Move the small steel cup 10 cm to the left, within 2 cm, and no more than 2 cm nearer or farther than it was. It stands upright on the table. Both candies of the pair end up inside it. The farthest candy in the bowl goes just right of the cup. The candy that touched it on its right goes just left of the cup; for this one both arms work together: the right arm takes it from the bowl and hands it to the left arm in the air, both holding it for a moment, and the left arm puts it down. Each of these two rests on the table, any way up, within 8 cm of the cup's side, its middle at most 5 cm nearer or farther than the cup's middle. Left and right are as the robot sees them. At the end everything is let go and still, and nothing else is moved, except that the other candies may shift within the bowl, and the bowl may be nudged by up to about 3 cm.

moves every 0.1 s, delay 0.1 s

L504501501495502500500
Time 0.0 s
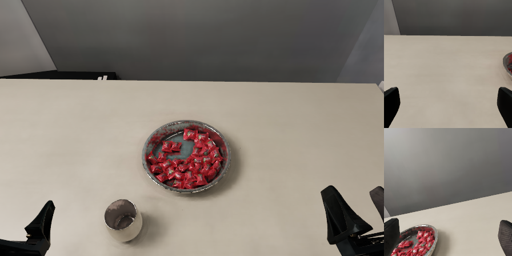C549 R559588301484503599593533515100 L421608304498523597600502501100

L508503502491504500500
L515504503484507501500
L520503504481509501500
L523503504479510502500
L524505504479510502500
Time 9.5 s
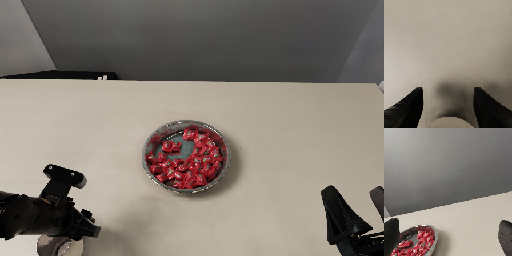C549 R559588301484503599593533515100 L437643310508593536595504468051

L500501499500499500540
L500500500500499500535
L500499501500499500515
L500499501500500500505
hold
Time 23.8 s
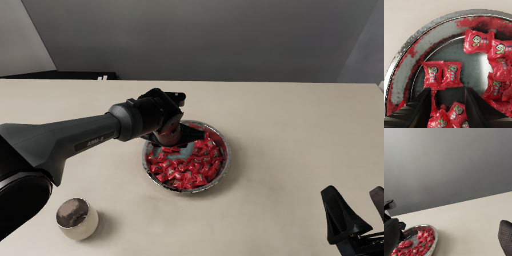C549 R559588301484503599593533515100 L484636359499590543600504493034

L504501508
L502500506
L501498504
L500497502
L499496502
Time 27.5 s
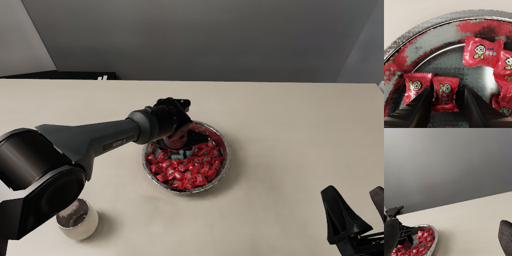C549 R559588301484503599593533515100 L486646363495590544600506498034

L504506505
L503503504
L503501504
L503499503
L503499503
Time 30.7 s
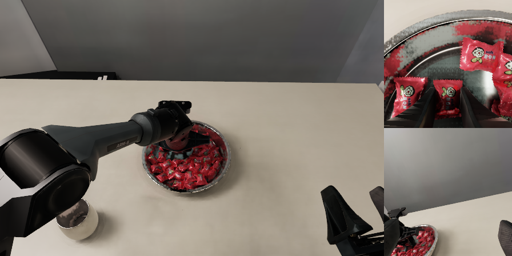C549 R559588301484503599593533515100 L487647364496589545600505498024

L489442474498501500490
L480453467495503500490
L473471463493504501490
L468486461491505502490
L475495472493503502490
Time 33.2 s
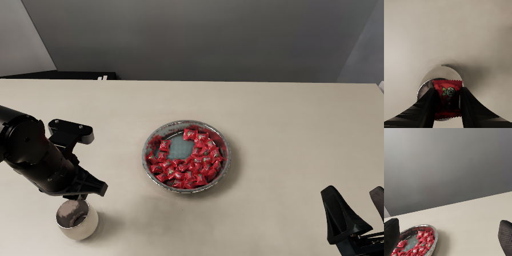C549 R559588301484503599593533515100 L440622313499598518596506472024

L488524483497501499490
L495522492
L500519497
L501518499
L501517499
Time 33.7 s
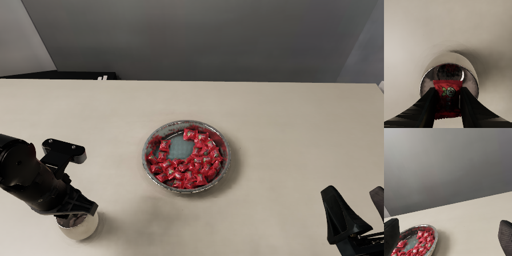C549 R559588301484503599593533515100 L436631309499599516595506471024

L501515498
L501512498
L501511497
L501511497
L501512497
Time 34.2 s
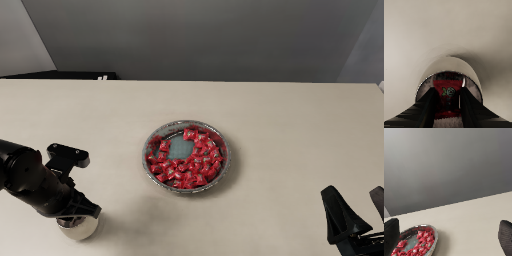C549 R559588301484503599593533515100 L436634309499599517595506471024

L501512497
L501509497
L501506496
L500504496
L500504495
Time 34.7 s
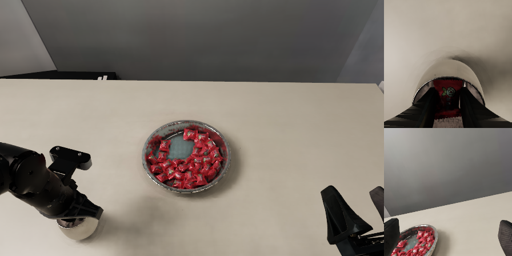C549 R559588301484503599593533515100 L436637310499599517595506471024

L500504495
L500504495
L500504496
L500504496
L500503497
L500503497
L500502497
L500502497
L500502497
L500502497
L500502497
L500502498
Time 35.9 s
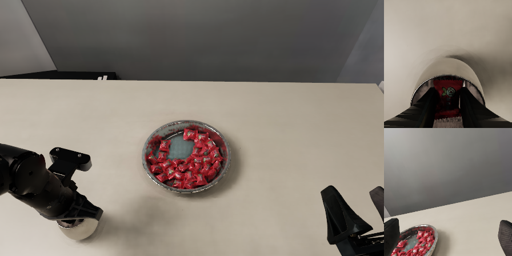C549 R559588301484503599593533515100 L436637309500599516596505471024

L500502498
hold
hold
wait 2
L500500500500500500514
L500500500499500500507
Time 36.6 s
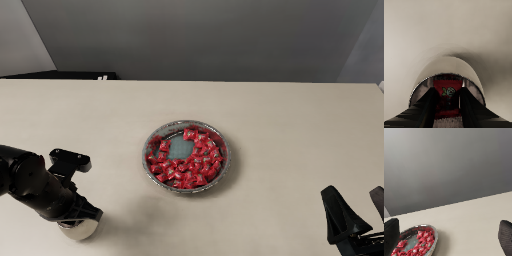C549 R559588301484503599593533515100 L436638309500599515596504471025

hold
hold
hold
hold
L500485501
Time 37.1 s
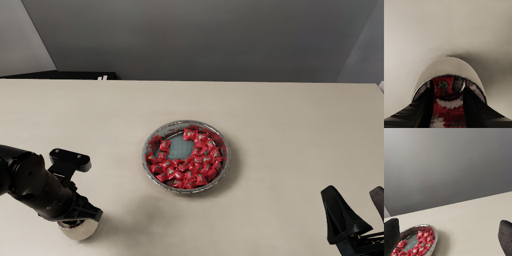C549 R559588301484503599593533515100 L437638309500599515596504471030

L501470501
L511460515502500500500
L522455528504499499500
L528467536507497499500
L529482537508496499500
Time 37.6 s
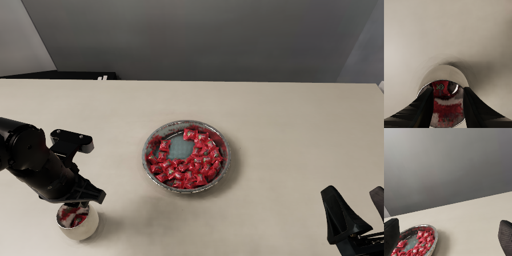C549 R559588301484503599593533515100 L441627315501599516596503471030

L528493535508496499500
L519495526507497499500
L520496530509497499505
L523498533510496499505
L528500539512496498500
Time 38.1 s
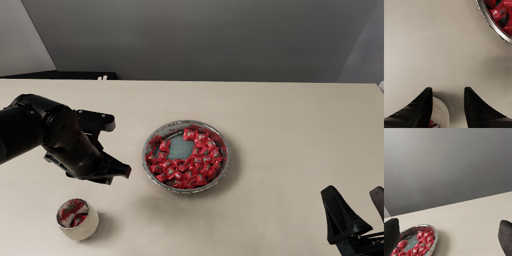C549 R559588301484503599593533515100 L450626326501598522597504476033

L521498531510497498500
L522498531510497498500
L524499533511497498500
L529500538512496498500
L522498530510497498500
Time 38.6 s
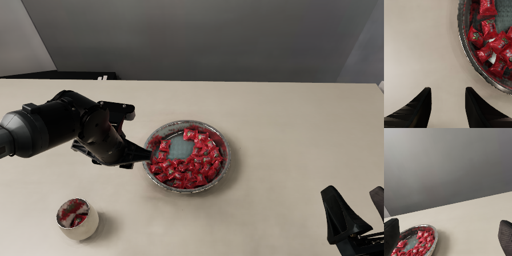C549 R559588301484503599593533515100 L459629338501595531598505482034

L523500530509498498500
L524502532509498498500
L527504535509498498500
L523501529508499498500
L520500525506499499500
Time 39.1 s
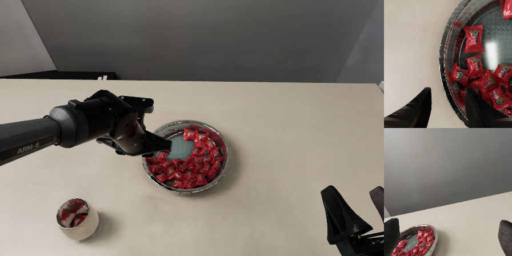C549 R559588301484503599593533515100 L467633349501592539599505486034

L517499521505500499500
L516499519505500499500
L514498516505500499500
L512497514505500498500
L511495513505501498500
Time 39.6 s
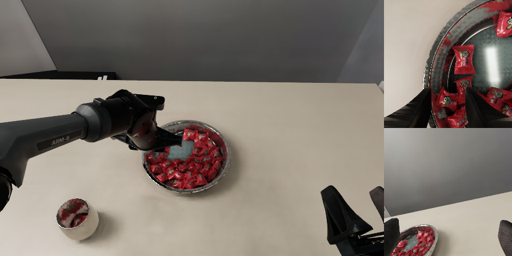C549 R559588301484503599593533515100 L472637356500591541599506488034

L511494512504501498500
L511494512504501499500
L511494511504501499500
L510494509504500499500
L508493507504500499500
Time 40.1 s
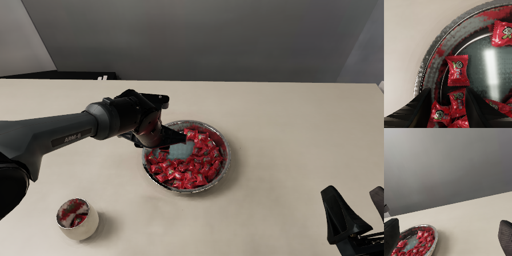C549 R559588301484503599593533515100 L474639359500591541599505488034

L506491506504500499500
L505490505504501499500
L505490505504501499500
L505490505504501499500
L505490505504501499500
L505490505504501499500
L505490505504501499500
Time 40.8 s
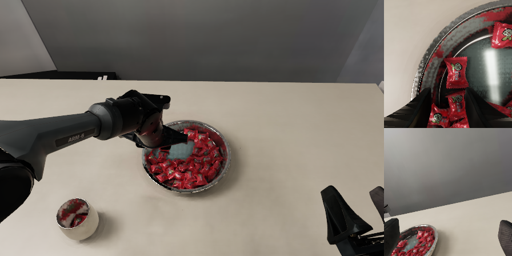C549 R559588301484503599593533515100 L474639359500591542599506488034

L505491504503501499500
L503493503
L502494501
L501495501
L501496500
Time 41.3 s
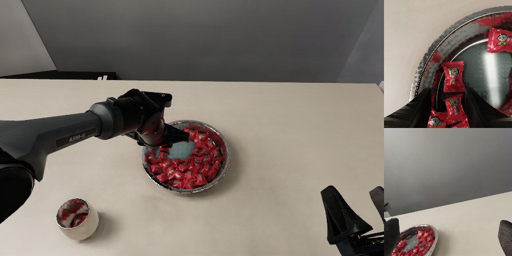C549 R559588301484503599593533515100 L476638360501590544599505487034

L501496500
L501496500
L501496500
L500496500
L500496500
L500497500
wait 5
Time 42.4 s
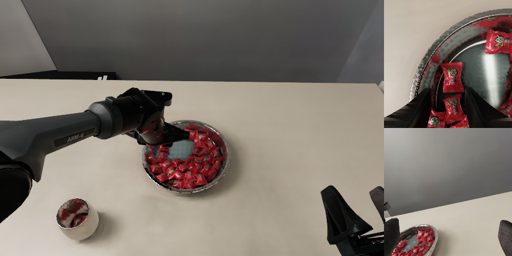C549 R559588301484503599593533515100 L476637360501590544599505487034

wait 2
L502509506500501500500
L503515511500502500500
L503518512
L502520510499503500500
L500518508
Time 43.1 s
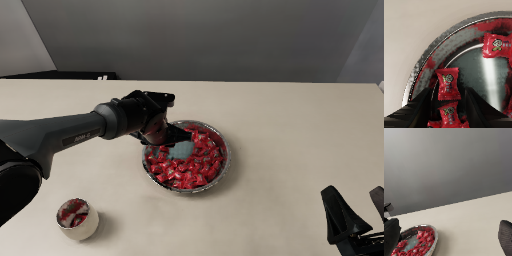C549 R559588301484503599593533515100 L477640362502589545599505485034

L499516507
L500514506
L500513505
L499510504
L499510504
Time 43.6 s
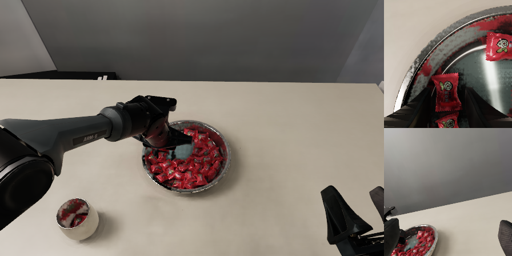C549 R559588301484503599593533515100 L478644364503589545598505483034

L499511504
L499512504
L498510503
L497507503
L497505503
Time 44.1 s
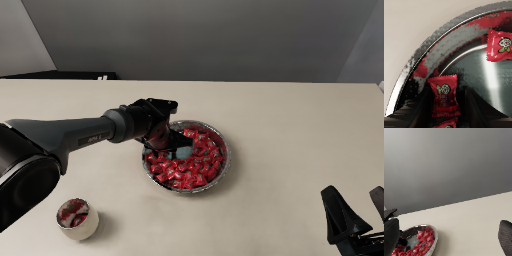C549 R559588301484503599593533515100 L479647365504589545598505483034

L497505502
L497505502
L497505502
L497505502
L497505502
L497505502
L497504502
L498502501
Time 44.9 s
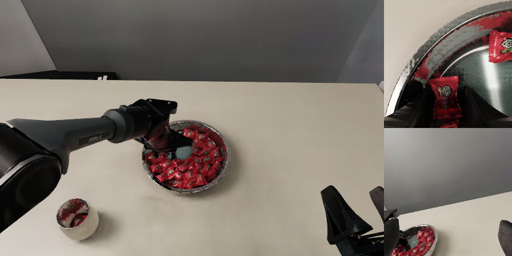C549 R559588301484503599593533515100 L478648365504589545598505483034

L498502500
L498503500
L498503500
L498502500
L498502500
L498503500
L498503500
L498503500
L498503500
L498502500
L498502500
L498502499
L498502499
L498502499
L498502499500500501466
L498502499500500501466
L499502499500500500477
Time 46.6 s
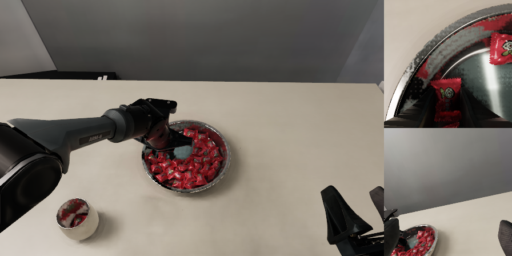C549 R559588301484503599593533515100 L478648366504589545599504484025

L499502498499500501477
L499502498499500501477
L499502498
L499502498
L499501498
L499502498
L499502498
L499502497
L499502497
L499502497
L499502497
L499502497
L499502497
L499501498
L499501498
L499501498
L499501498
L499501498
L499501498
L500501498
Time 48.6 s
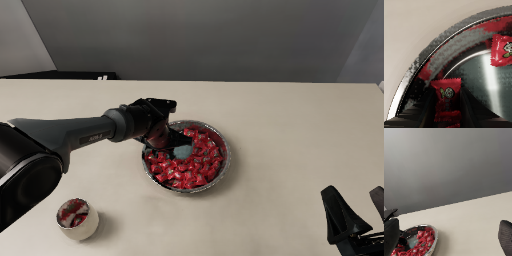C549 R559588301484503599593533515100 L478648366503589545599504484024

hold
L499488495
L498475492
L494458483
L493443478500502499490
L488451471498503499490
L483465466496504500490
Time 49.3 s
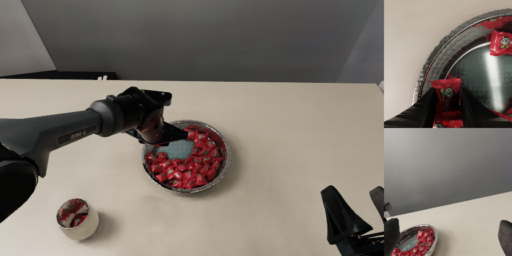C549 R559588301484503599593533515100 L474636361501590543599506485024

L480478464494503500490
L476485464494503500490
L474487465494503500490
L474488466494503500490
L474488465494503500490
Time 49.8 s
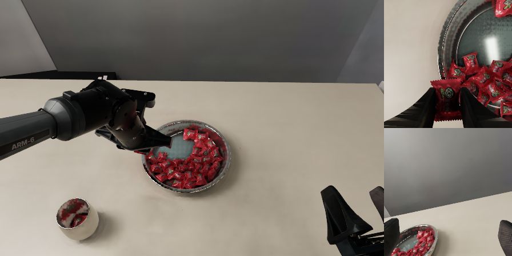C549 R559588301484503599593533515100 L466628347501594535598506480024

L474488464494503500490
L474489465494503500490
L474489465494503500490
L474490464494503500490
L475490464494503500490
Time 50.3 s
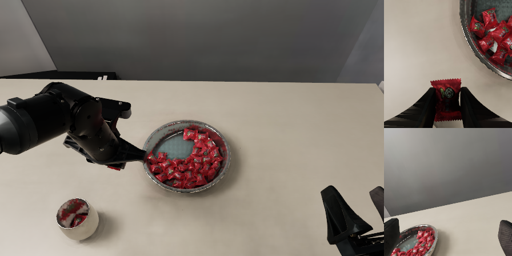C549 R559588301484503599593533515100 L454624332500597526597506476024

L475492464494503500490
L474494464494503500490
L477496467495502500490
L478501467496502500490
L478505466497502499490
